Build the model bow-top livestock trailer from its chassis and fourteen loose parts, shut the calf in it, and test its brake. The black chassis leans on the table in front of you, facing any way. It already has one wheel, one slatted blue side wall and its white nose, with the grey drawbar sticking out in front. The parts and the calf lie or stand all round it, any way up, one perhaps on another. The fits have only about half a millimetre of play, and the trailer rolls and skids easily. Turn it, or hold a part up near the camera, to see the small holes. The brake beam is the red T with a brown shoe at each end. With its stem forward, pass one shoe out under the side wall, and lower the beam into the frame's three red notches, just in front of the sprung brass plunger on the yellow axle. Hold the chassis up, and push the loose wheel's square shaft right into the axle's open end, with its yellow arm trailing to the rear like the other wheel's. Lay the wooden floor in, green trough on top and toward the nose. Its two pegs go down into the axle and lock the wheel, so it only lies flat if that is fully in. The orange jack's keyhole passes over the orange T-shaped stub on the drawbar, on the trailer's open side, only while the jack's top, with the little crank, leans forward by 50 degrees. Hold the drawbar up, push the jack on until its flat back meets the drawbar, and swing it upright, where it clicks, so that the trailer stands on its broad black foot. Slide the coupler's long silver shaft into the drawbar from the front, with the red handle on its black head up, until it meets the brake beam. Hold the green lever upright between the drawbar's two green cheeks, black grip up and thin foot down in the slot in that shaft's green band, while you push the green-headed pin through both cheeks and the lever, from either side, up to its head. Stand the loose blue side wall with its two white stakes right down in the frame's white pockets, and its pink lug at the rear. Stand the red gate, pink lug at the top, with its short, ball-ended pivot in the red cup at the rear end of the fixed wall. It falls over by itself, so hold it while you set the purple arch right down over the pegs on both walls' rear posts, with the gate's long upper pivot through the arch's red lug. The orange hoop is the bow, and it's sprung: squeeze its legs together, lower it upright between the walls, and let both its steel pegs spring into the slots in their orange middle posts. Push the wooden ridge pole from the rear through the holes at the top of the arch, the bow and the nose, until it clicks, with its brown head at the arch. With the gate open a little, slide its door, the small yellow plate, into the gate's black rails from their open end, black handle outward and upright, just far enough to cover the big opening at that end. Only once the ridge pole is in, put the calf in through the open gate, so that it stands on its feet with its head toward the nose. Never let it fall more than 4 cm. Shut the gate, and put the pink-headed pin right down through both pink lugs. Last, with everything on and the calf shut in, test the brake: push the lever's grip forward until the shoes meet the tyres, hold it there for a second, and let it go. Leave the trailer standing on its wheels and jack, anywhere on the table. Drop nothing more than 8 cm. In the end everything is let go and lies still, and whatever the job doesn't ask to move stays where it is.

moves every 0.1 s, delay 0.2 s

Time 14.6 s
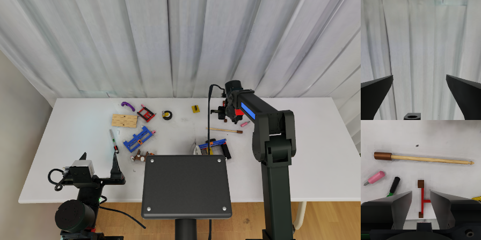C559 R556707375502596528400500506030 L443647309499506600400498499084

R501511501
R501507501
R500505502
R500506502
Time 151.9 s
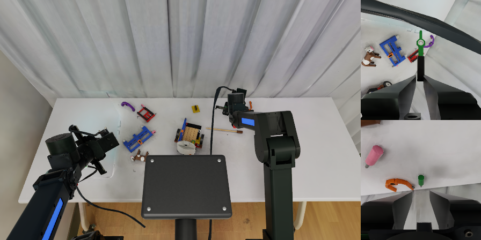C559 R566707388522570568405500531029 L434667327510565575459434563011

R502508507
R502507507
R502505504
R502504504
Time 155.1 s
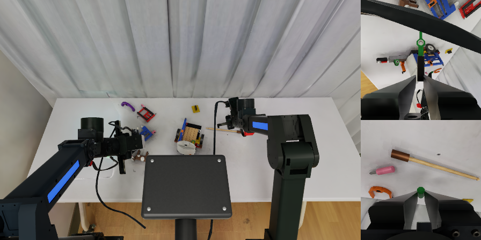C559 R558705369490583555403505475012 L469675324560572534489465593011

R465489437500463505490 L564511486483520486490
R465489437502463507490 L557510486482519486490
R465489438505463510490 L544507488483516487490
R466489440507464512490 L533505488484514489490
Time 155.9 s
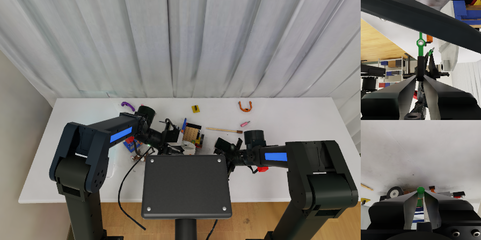C559 R538700323440576525457497410011 L505682320583553482524495597011

R492494492505491506490 L502504494498502499490
R495495497502495504490 L502501496
R497496499501498503490 L502500496
R497495499500499503490 L501501494
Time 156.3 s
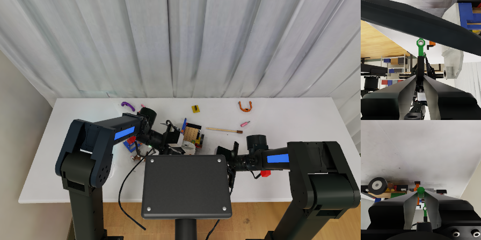C559 R535699318432570520472500404012 L506684319583552480526497597011

R497495499 L501501494497501499490
R496496499 L501500494
R497497500 L501499496
R499498500 L501499497
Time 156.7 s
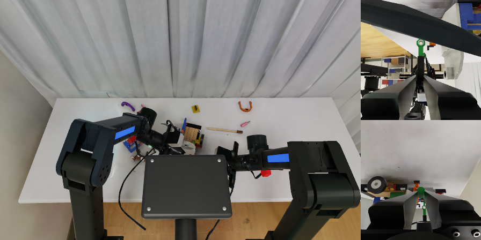C559 R535698318431569520473500404012 L506684319583552479526497596011

hold
hold
hold
hold
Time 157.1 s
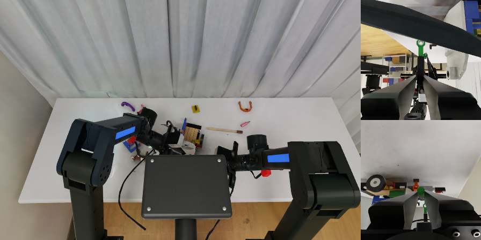C559 R535698318430568519473500404012 L506684318583551478527499596011

L500502500
L500503501500500499490
L500503501
L500503502
L500506502
L499509502
L499506501
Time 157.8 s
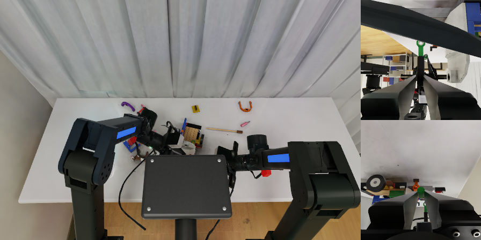C559 R535698318430568519473500404012 L506685318584550477527499596011

L499506501
L500506502
L500507502
L499507502
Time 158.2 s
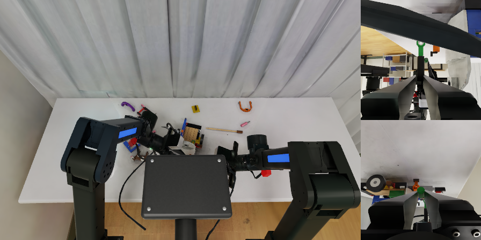C559 R535698318430568519473500404012 L506688318584550477527499596011

L499507502
L499509501
L499508501
L499504501
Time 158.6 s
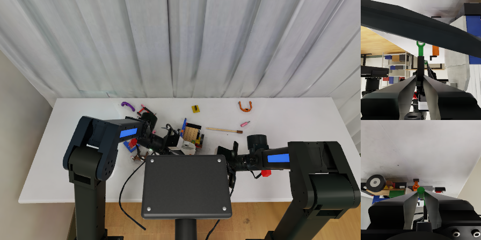C559 R535698318430568519473500404012 L506690318584549477527499596011

L499502501
L499502501
L499502501
L499502501
L500502501
hold
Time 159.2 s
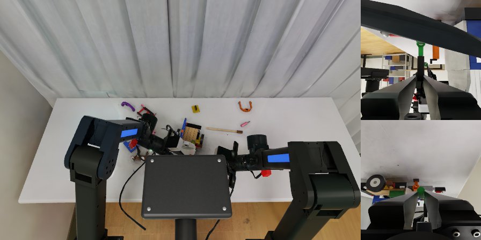C559 R535698318430568519473500404012 L506691318584549477527499596011

hold
hold
hold
L499502501
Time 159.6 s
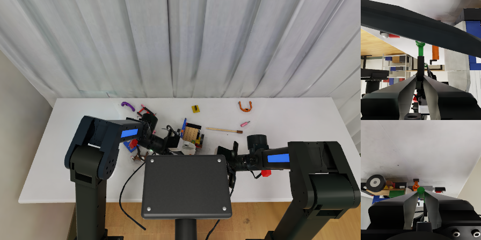C559 R535698318430568519473500404012 L506691318584549477527498596011

L499503500500499500490
L500504500
L500504501
L500502501
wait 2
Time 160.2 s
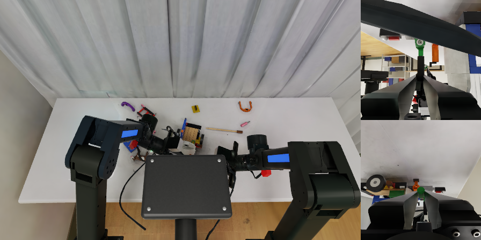C559 R535698318430568519473500404012 L506693318584550478526498596011

hold
R495503500
R489506501
R482510501
R479513502501500500490
R478515503
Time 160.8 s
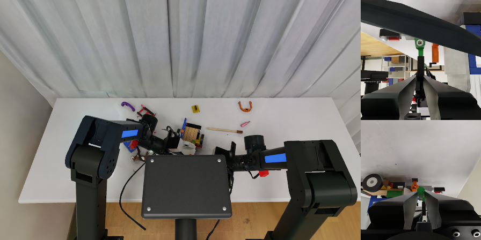C559 R532699317429568519474500403012 L506693318584550478526498596011

R479515504
R482510506501501500490
R485506506
R489502507
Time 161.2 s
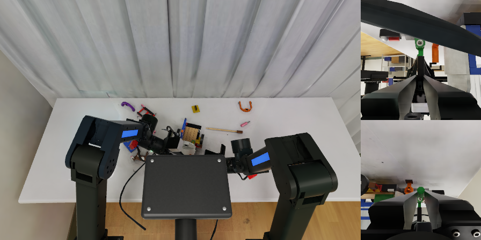C559 R523704317428567518476500403012 L506693318584550478526498596011

R491501506
R496501505
R499502503
R501502502
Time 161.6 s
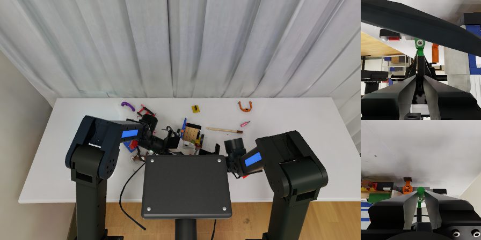C559 R518705318427566518476500403012 L506693318584550478526498596011

R501502502
R501502502
R501502502
hold
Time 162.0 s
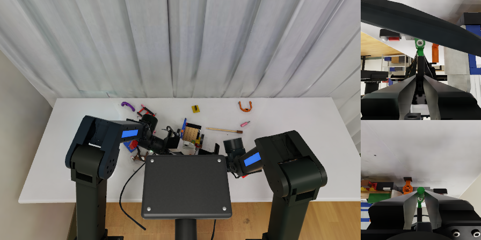C559 R518705318428567518476500403012 L506693318584550478526498596011

hold
hold
hold
hold
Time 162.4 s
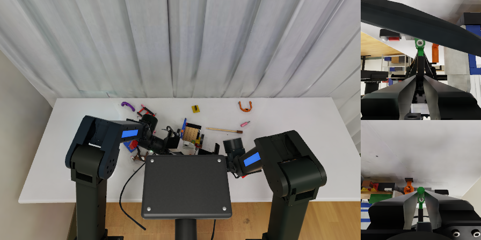C559 R518705319428567519475500403012 L506693318584550478526498596011

R498500500
R497500500
R496499501
R496499501500500501490
R497499501
hold
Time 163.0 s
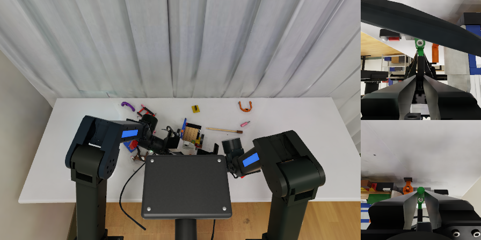C559 R517705319428567519475500403012 L506693318584550478526498596011

R498499501
R496499502
R495499502
R496499501
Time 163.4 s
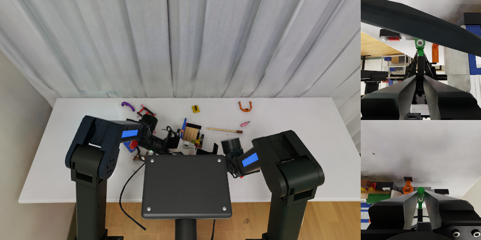C559 R517705319428567519475500403012 L506693318584550478526498596011

R497500501
R496500502
R496500502
R497500502
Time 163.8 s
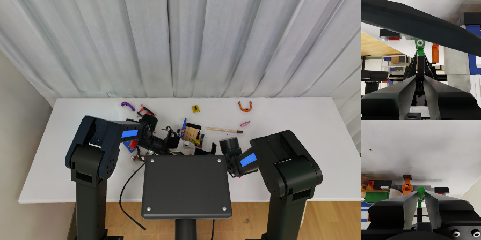C559 R515705319428566519475500403012 L506693318584550478526498596011

R499501501
hold
hold
hold
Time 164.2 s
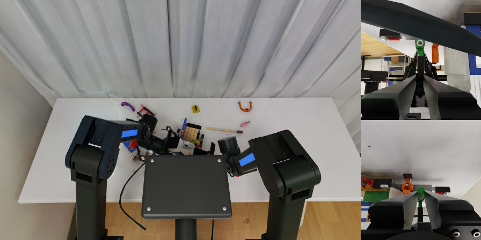C559 R514705320428566519475500403012 L506693318584550478526498597011

R498500501
R496500501500501500490
R495500501500502501490
R494500501
R495500501
R496500501
R497499500
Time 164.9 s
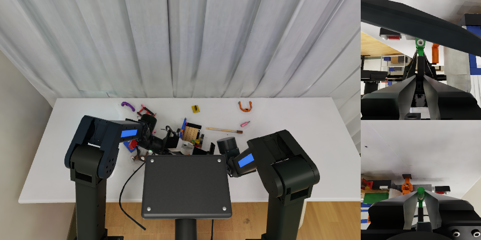C559 R513705320427566520473499404012 L506693319584550479525499597011

R497499500
R497500500
R497500500
R497499501
R497499500
R497500500
R497500500
R497499500
R497499500
R497499500
R500500500
R503500499500500500490
R502500499 L500500500500501499490
L498500500500502498490
L497500499500502497490
L497499500500502497490
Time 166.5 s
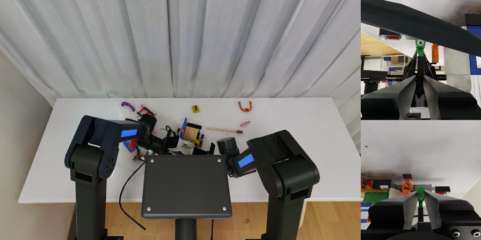C559 R513705320428566520472499404012 L506693319584550478526498597011

R500500500 L497499500
R498500500 L498500500
R497500500500501500490 L498500501
R495500501 L498500501
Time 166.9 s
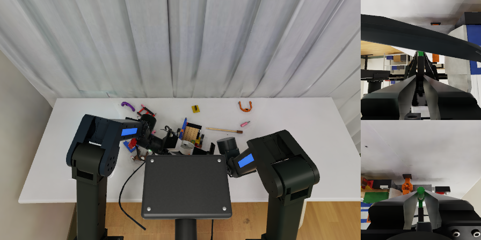C559 R513705320428566520472499404012 L505693319585548477529497596011

R494500501501501499490 L498499501
R493500502
R495499502
R496499501
